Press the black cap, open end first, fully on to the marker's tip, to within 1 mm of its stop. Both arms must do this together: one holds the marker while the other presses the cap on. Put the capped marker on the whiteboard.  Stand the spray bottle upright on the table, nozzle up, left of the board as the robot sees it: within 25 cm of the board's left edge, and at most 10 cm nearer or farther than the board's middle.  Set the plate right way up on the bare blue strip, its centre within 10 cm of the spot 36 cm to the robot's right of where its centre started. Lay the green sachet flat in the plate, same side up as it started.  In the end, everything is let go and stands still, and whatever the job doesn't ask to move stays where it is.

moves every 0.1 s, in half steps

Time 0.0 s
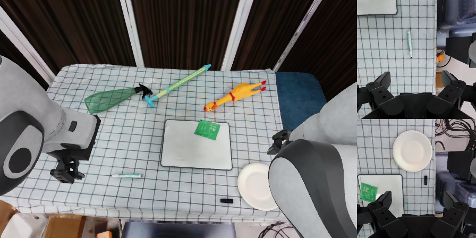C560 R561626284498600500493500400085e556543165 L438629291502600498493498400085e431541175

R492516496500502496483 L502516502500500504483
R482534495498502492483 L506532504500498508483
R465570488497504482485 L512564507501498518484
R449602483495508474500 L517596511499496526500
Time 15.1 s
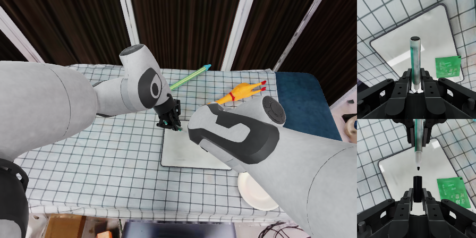C560 R520666324463591520548500588015e552537224 L498666336534592481548500588014e440547253

R488500509
R492502506
R496504504
R498506504
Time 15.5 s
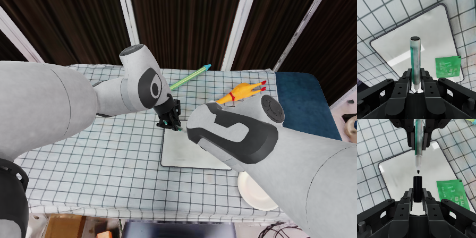C560 R519665325463591520547500588015e552537224 L498666336534592481548500588014e440547253

R498506502
R498506502
R498506502
R498506502
R498506502
R498506504
R498506504
R498506504
R498506504
R498506504
R496508504
R496508504
R496508502
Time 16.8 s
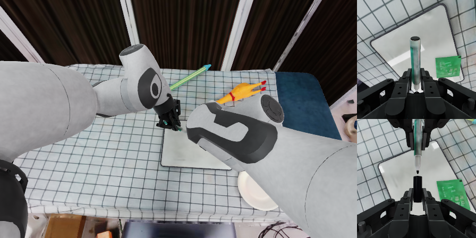C560 R519665325463591520548500588015e552537224 L498666336534592481548500588014e440547252

R496508502
R498506502
R498506502
R498504504
R498504504
R498504502
R498506502
R498506502
R498506502
R498506502
R498504502
R500504502
R500504502
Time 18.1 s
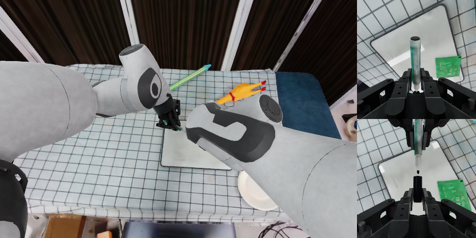C560 R519666325463591519548501588015e551537225 L498666336534592481548500588014e440547252

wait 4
R494500506
R488500509
R481500513
R475502515
R471502517
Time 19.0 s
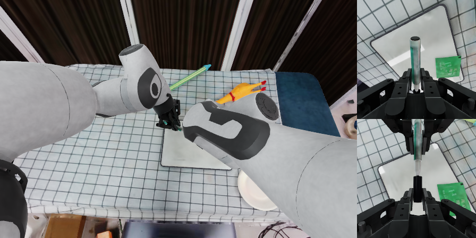C560 R516666326463591519548501588015e551538226 L498666336534592481548500588014e440547252

R469502520
R479502513
R481502513
R485502511
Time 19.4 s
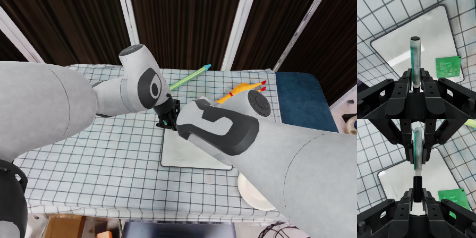C560 R512666329462590519548501588015e549538228 L498666336534592481548500588014e440547252

R485502511
R490500508
R490500508
R488500509
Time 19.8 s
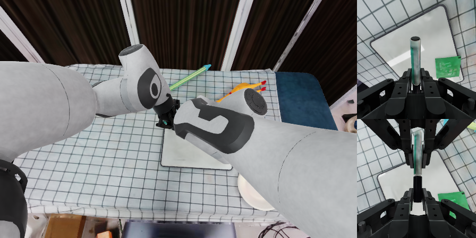C560 R511666330462590519548501588015e549539229 L498666336534592482548500588014e440547252

R485500511
R483500511
R484500509 L504500498
R486500509 L506500496
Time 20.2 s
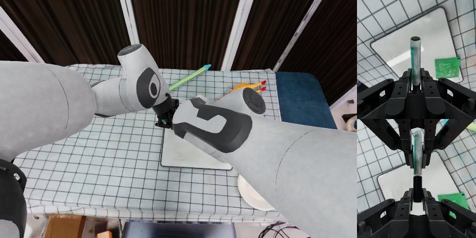C560 R510666330462590519548502588015e549539230 L497666337534592482548500588014e440547252

R488500507 L508500496
R488500507 L508500496
R488500507 L508500496
R488500507 L508500496
R488500507 L508500496
R490500506 L508500496
R492500504 L506500496
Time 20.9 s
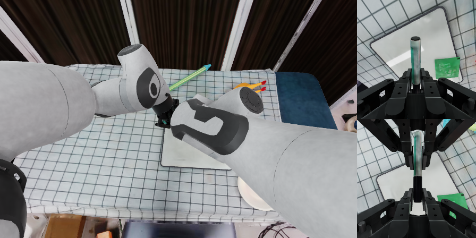C560 R509666330463591520548501588015e548539230 L497666337534592482548499588014e440547252

R492500504 L508500496
R492500504 L508500496
R492500504 L508500496
R492500504 L508500496
R492500504 L508500496
R492500504 L508500496
R492500504 L508500496
R492500504 L508500496
R492500504 L508500496
R492500504500500500520 L508500496
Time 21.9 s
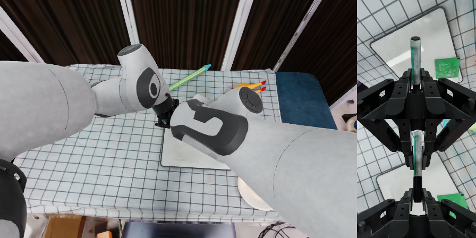C560 R509666330463591520548501588015e548539230 L497666337534592482548499588014e440547252

R492500504500500500520 L508500496
R492500504502500500520 L508500496
R498502502502498498511 L504500496
R512504499 L492502500
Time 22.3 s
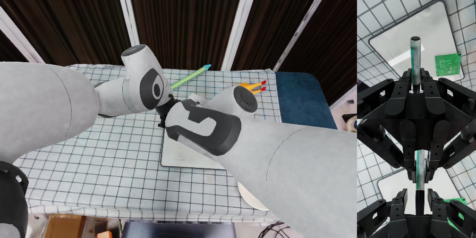C560 R506666331463591520548500588035e547539230 L500666336534592481549499587014e440547252

R520502499 L486502505
R522500499 L486502505
R522500499 L486502505
R522500497 L486502505
R522500497 L486502505
R522500497 L486502505
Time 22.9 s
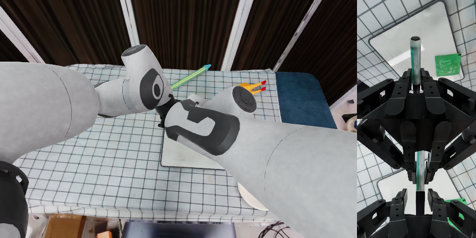C560 R506666331463591520548500588035e547540231 L499666336534592481549500587014e440547252

R543494486 L486502505
R565488473 L490502502
R602480459490516500500 L502518494
R633474443478530503500 L511536483
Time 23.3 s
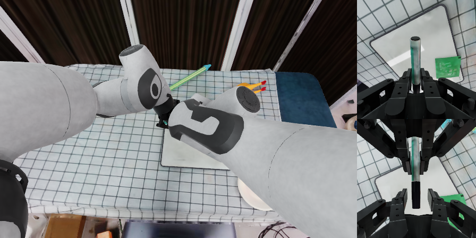C560 R510667331464591519552502586036e548539230 L498667336534592481548500588014e440547253

R641470441458560506500 L524570469
R637466445444582507500 L536602460
R628470456438598503500 L538620454
R612476460434604501500 L542626458
